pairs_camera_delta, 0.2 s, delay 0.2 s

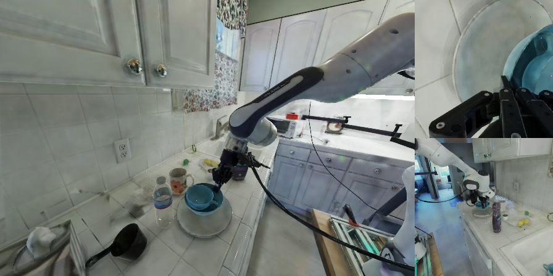R 39 209 536, -38 93 1, -64 -26 -72, 3. Camera 471, 3 -94 -34

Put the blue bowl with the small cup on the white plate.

position x=+1 y=+13 z=+7 rotation rx=+0.0 ry=+0.0 rz=-0.2 grip=-3
